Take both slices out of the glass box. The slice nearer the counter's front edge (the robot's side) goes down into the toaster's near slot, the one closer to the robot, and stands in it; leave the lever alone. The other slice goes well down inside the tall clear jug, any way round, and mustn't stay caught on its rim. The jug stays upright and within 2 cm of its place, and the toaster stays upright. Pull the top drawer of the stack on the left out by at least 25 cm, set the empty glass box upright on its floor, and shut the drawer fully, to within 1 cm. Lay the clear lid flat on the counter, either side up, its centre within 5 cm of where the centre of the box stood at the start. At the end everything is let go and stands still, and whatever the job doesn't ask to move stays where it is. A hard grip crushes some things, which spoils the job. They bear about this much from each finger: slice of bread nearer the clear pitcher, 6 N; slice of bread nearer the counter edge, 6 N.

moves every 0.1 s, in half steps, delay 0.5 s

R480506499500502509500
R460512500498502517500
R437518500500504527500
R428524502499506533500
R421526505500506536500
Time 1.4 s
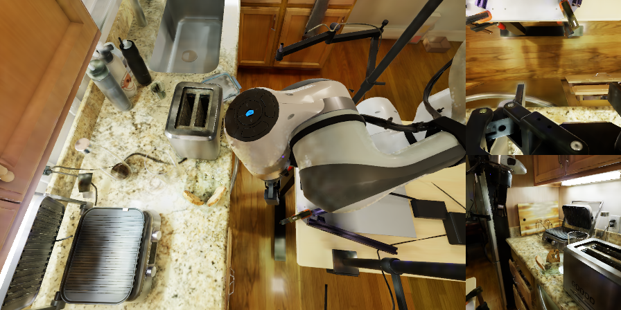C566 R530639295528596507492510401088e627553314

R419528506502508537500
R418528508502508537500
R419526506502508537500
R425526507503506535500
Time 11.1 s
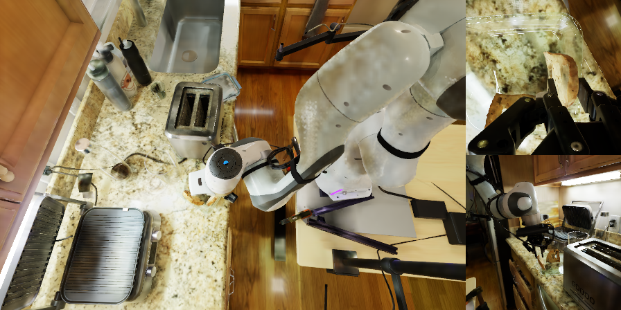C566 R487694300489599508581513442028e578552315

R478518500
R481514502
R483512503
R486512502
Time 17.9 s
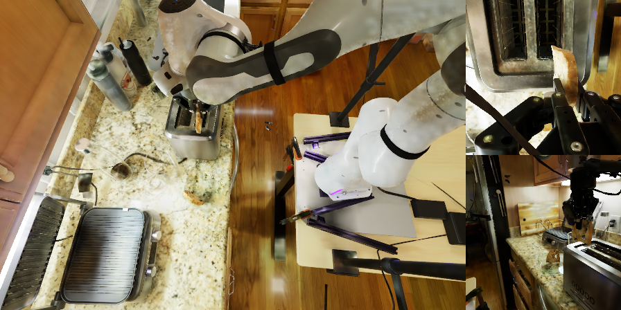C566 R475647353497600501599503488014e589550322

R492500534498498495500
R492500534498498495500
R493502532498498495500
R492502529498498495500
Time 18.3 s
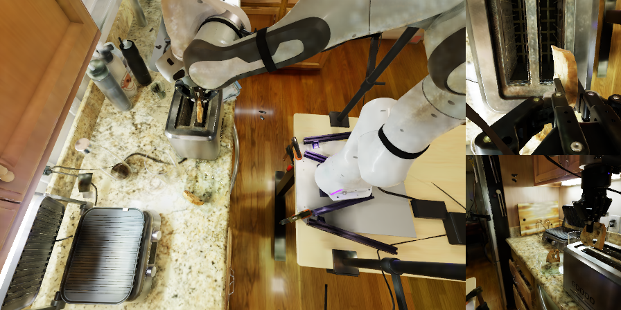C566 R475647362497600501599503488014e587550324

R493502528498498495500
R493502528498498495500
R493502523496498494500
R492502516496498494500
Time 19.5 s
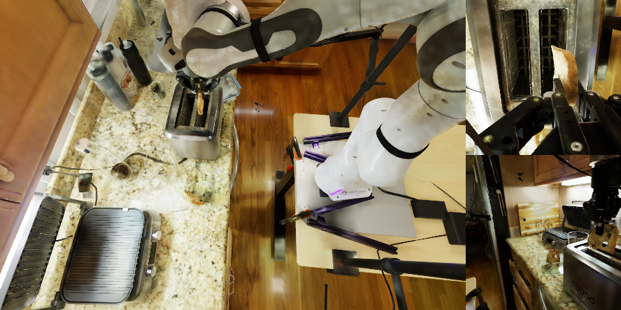C566 R475647370498600501599502489014e585551326

hold
R504498497
R504498497
R504498497
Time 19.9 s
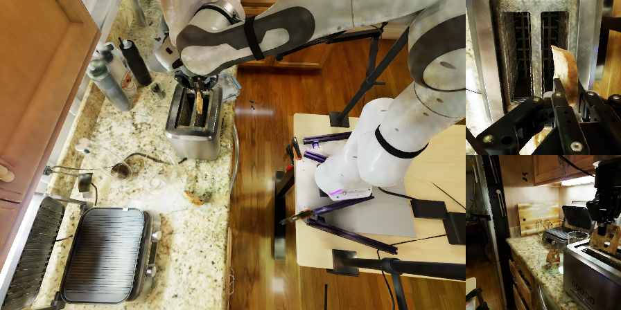C566 R474647371500600500599500489014e582551326

R504498496
R504498496
R504498497
R504498497
R504498497
R504500496
R504500496
R504502497
R504502497
hold
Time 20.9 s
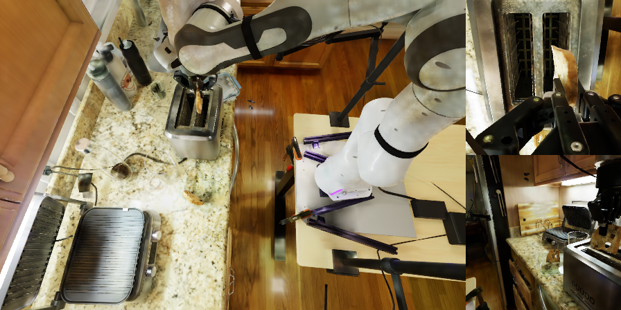C566 R474647371500600500599500489014e582552327

hold
hold
hold
hold
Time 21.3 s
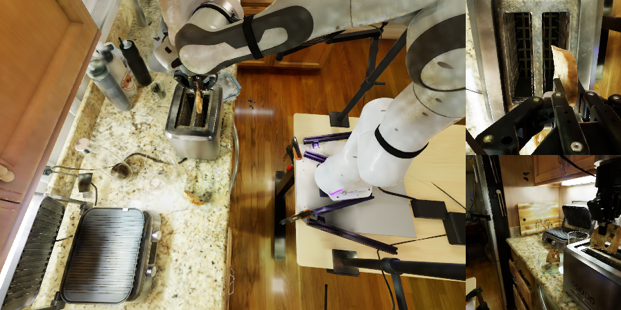C566 R474647371500600500599500489014e582551327

R496524503
R495546502500498500500
R492568503
R488578505
R486570506
R486560506
R486550506
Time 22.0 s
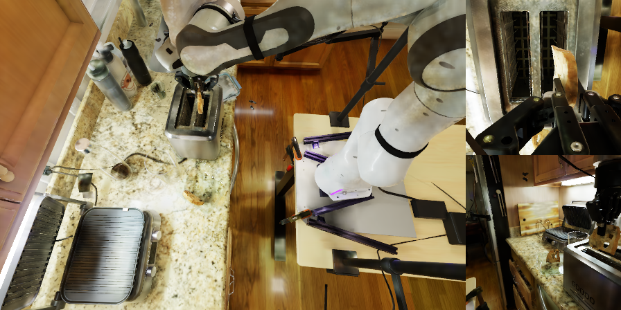C566 R475648371501600500599499489014e582551327

R486540506
R486534506
R486530506
R486530506
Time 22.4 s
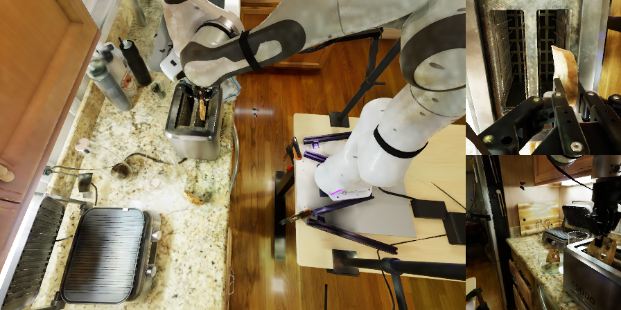C566 R476657370501600499599498490014e580552327

R486530506
R486530506
R484530505
R484524505
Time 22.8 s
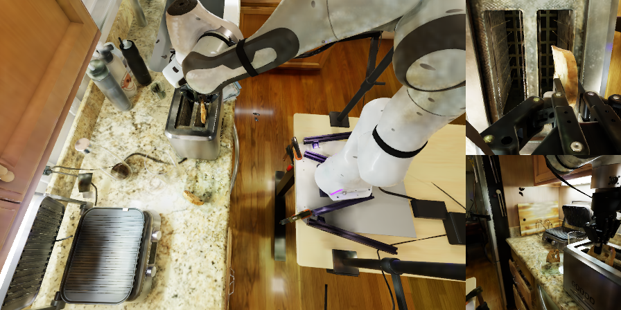C566 R476662370502600499599498490014e578553328

R484518505
R486514506
R486512506
R488510505
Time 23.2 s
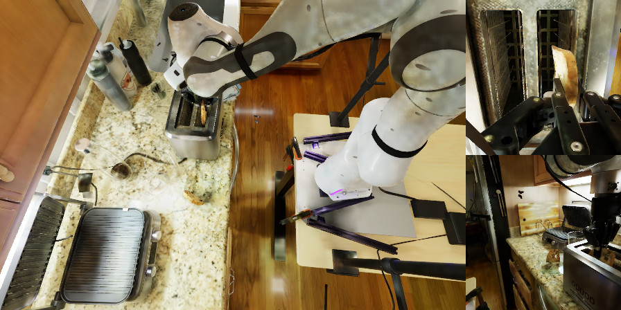C566 R476665370501600499599499490014e577553328

R491508504
R494502504
R496498503
R496496503
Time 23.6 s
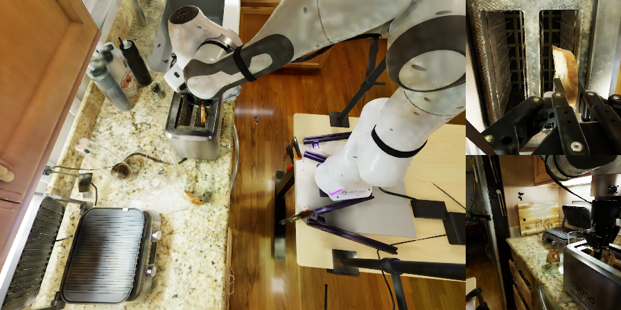C566 R475667370501600499599499490014e576553328

R496496503
R497496501
hold
hold
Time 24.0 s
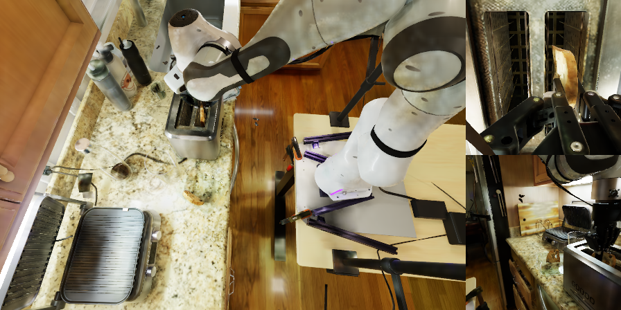C566 R474668371500600500600500490014e575554328

hold
hold
hold
R502500501500500500506
R502500501500500500506
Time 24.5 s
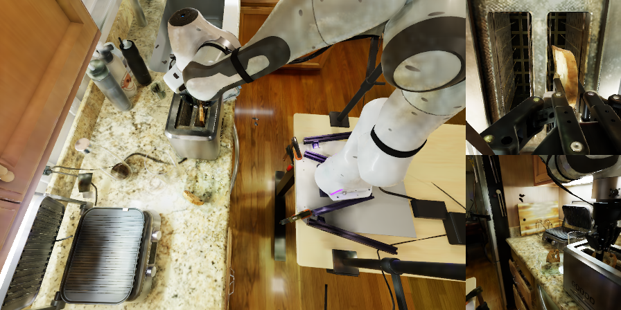C566 R474668371500600500600500491014e575554328

hold
hold
hold
hold
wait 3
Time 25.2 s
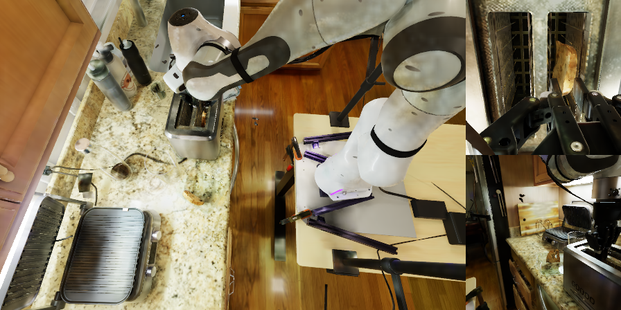C566 R474668371500600500600500491020e575554328

hold
R501476498
R501454498
R500428487501506498500
R503410477501514498500
R502428456501530498500
R500452442501542498500
R501480431501550498500
R499494426502554496500
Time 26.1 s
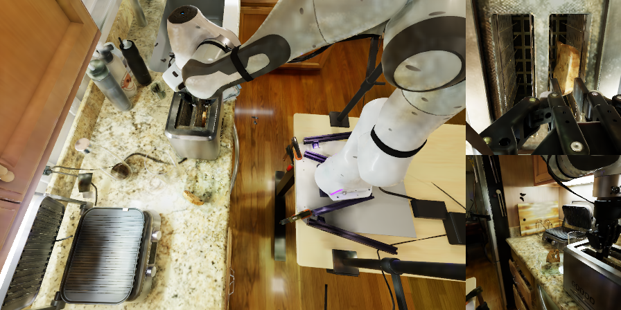C566 R473666371499600500600501490020e576554328

R502502425502556496500
R505502424502556496500
R506500425502556496500
R507498428504558497500
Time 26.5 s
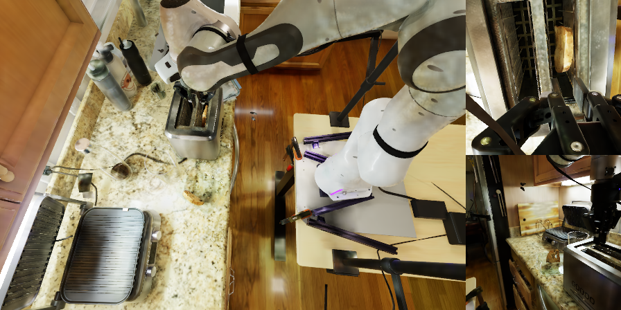C566 R471656366499600499598501478020e579552327

R507498428504558497500
R507498428504556497500
R506498429504556500500
R506498429504556500500
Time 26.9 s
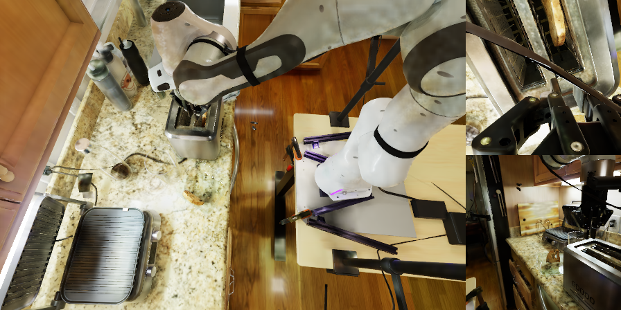C566 R469656355499600498588500453020e579552325

R507500432504556500500
R505500433504558500500
R504504435506556501500
R503508437506556501500
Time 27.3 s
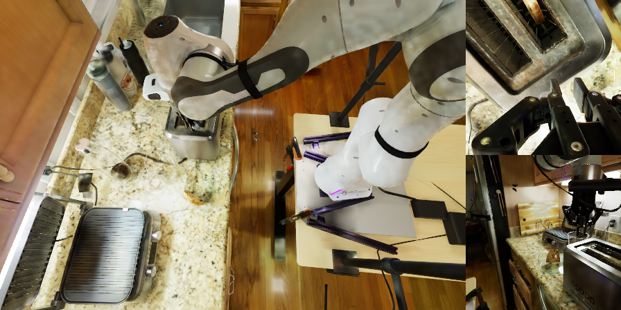C566 R467656344500600498573499431020e579552323

R501516440509556500500
R497522443509556500500
R493530447511556501500
R490538448511556501500
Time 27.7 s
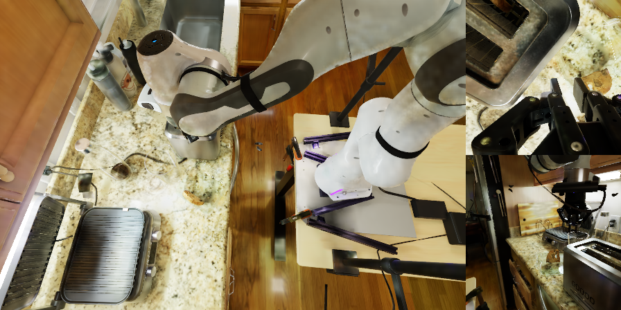C566 R466657334500600497552498414020e579552321

R488546452511556501500
R488550453511556501500
R485552454513556502500
R484552456513556502500
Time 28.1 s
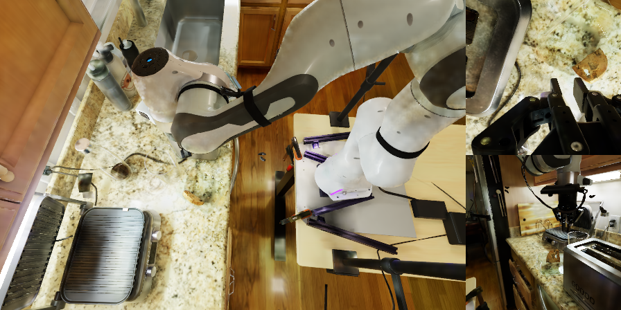C566 R466658324501600498527498404020e579552320

R483552453513556502500
R481552453513556502500
R479550453513554502500
R476550454513554502500
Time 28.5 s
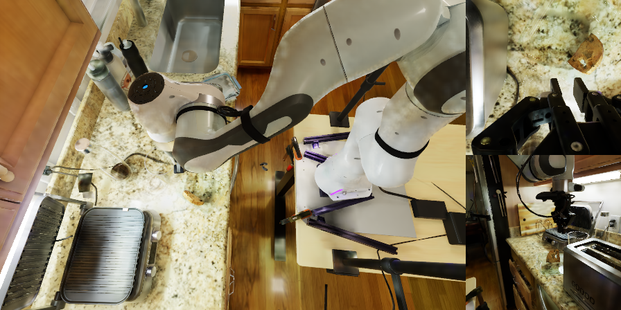C566 R465663315502600500500500400020e575553319

R475546456511552501500
R477542461511546501500
R478536469510540503500
R481524479510528503500
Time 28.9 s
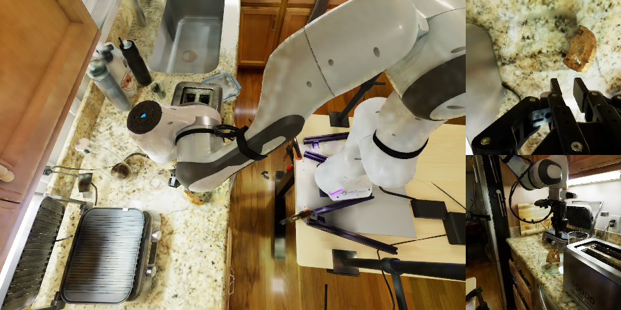C566 R464671308503600503473504404020e570555317

R483520485510522503500
R484516487508520502500
R486516488508520502500
R488516489508518502500
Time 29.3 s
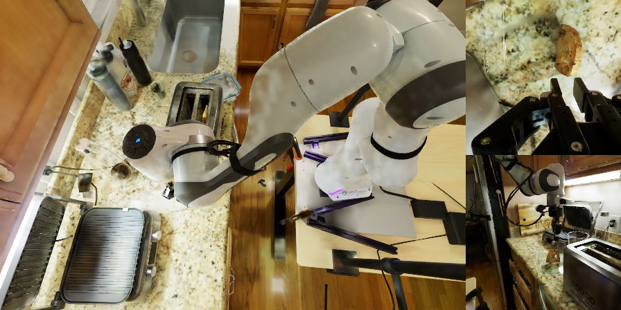C566 R462677301505600505451507413020e565558315

R490518488508518502500
R490516488508518502500
R491514491508514502500
R491510496508510502500
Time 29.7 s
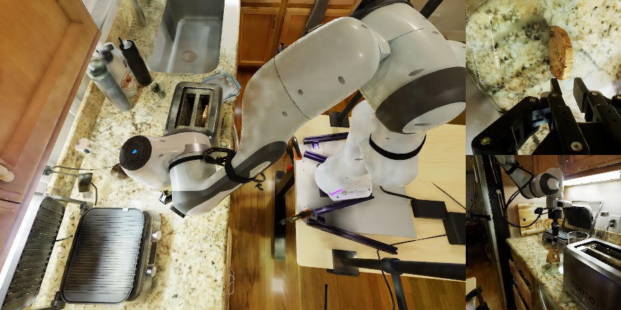C566 R461680298506600506441508419020e562560314

R491506500508506502500
R491504504508504502500
R493504505508504502500
R495504506508504502500
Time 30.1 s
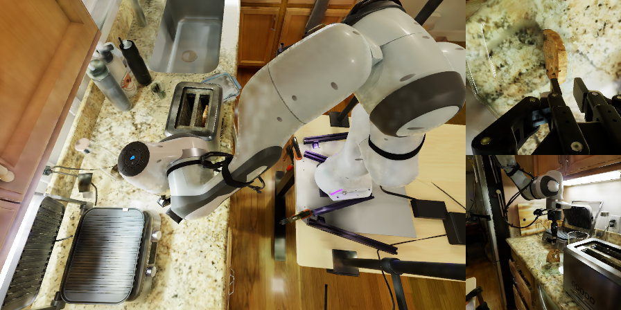C566 R460682296507600505435509424020e560561314

R496504503506502501500
hold
hold
hold
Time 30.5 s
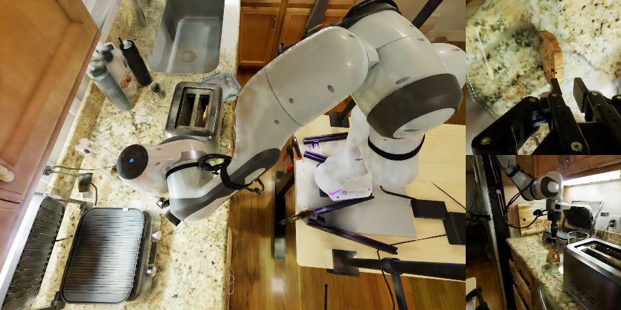C566 R460683295507600506433509426020e559561313

hold
hold
hold
hold
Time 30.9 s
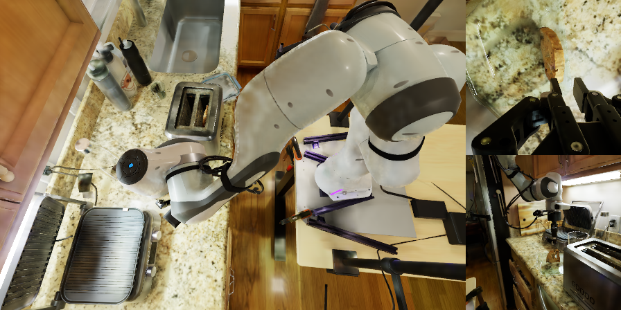C566 R459683296506599509433511427020e558562313

hold
R502518501500504500507
R502538505500506500507
R502550505500508500506
R499558506499508502500
R498554504
R500546504
R503540504
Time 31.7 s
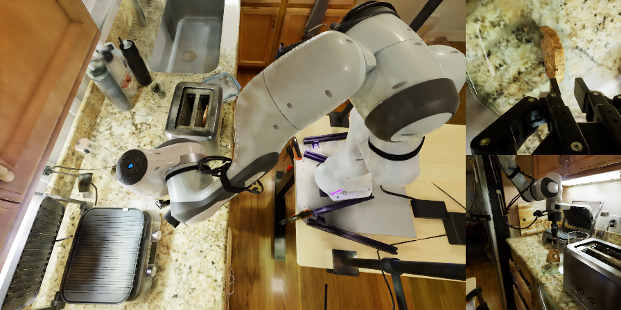C566 R459684296507599509432511427025e558562312

R505534507
R506524505
R511514510497500505500
R514506512495500506500
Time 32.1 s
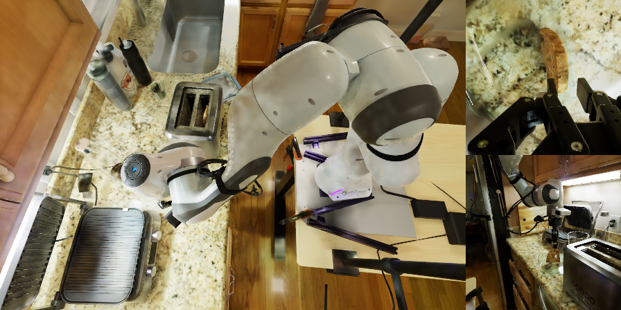C566 R459691297508599509430512430028e554564312

R518502513494500508500
R521504513495500506500
R526504511495500506500
R527504509494498504500
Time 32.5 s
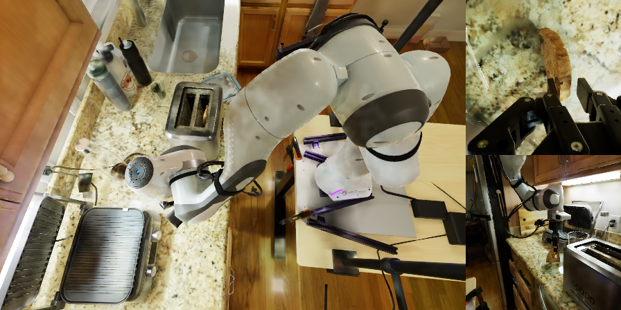C566 R459696297508599509430512430028e552566312

R523500507494498504500
R521498506495498502500
R518498505
R519498503
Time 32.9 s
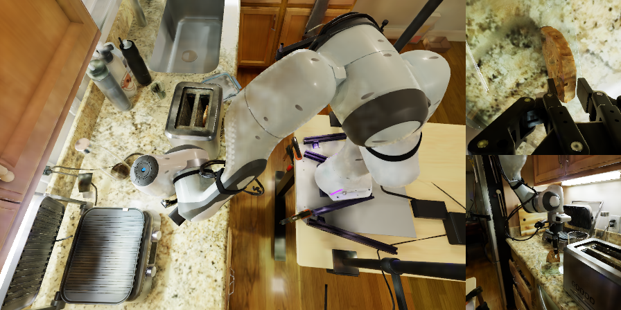C566 R459698299506599508429510430028e552566312

R517498502
R517498502
R517498502
R512496499
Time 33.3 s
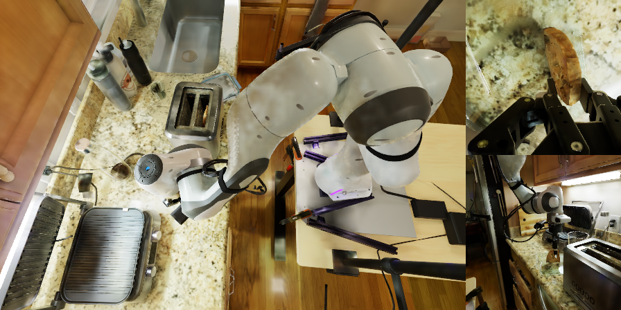C566 R460698299505600508429509430028e553565313

R504494496
R501494494
R498496495
R496498498
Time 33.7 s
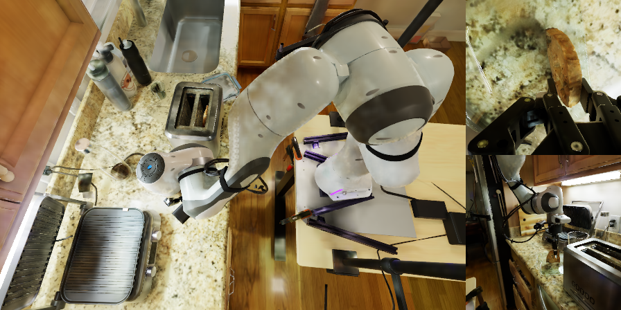C566 R461699300505600507429509430028e554565313

hold
R497502501
R497502501
R496502500
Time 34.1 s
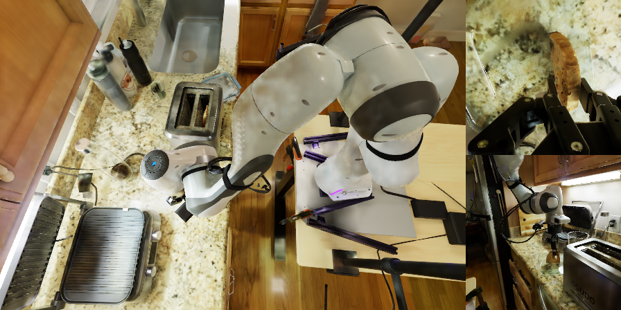C566 R463698300505600506429507430028e555564314

hold
hold
hold
hold
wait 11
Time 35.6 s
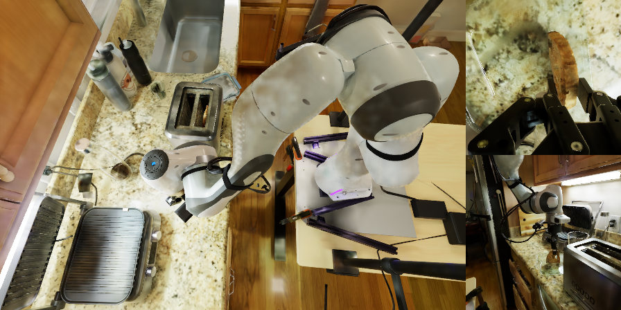C566 R462698300504600505429507430028e555564314

R502498501500500500483
R502498501500500500483
R502498501500500500487
hold
hold
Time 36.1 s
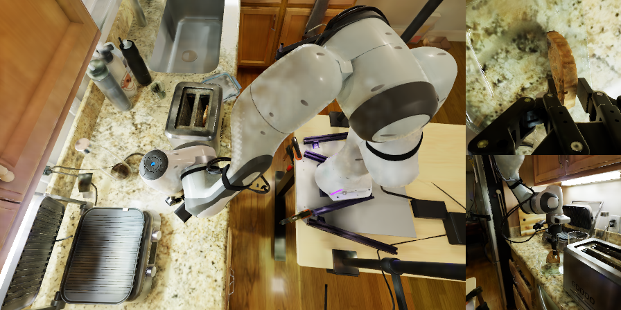C566 R462698300504600505429507430028e555564314

hold
hold
hold
hold
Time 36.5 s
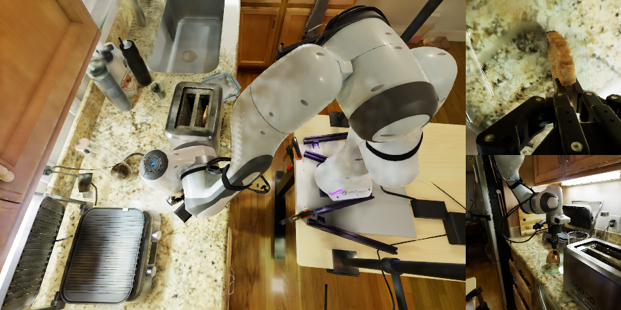C566 R462698300504600505429507430011e555564314

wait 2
R503474499
R503450499
R504410500502498501500
R504376500502496501500
R507356499501484507500
R508346497503472513500
R513352497504462515500
R518362500506456519500
R521374504506452519500
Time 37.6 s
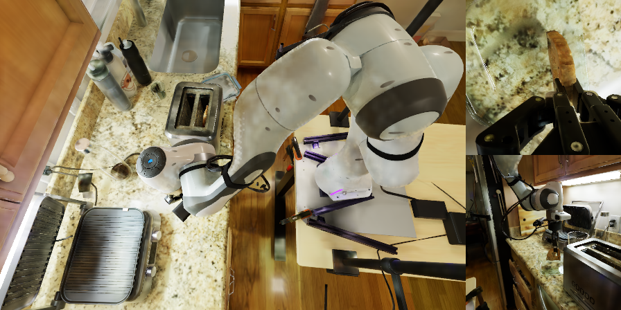C566 R461692300504600506429507429012e558562314

R522380509508450520500
R507400526510452521500
R491418540509452522500
R469450556508456520500
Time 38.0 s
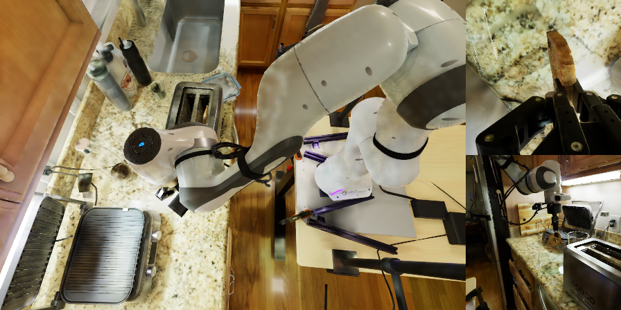C566 R459670299496600506439502421012e569556315

R452478568508460520500
R461498552504474513500
R459508546503478513500
R459510537501480512500
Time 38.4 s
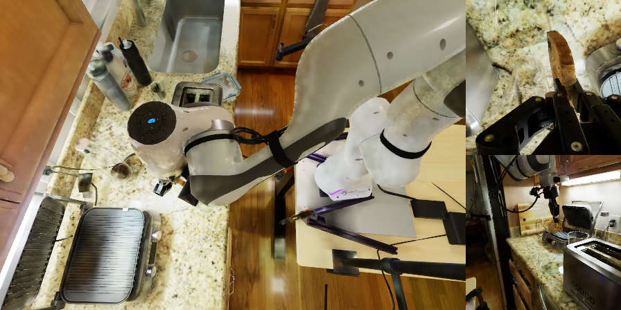C566 R459651300484599506460499408012e581551316

R456510534501480512500
R465510525500486509500
R467508521501488507500
R469506518501488507500
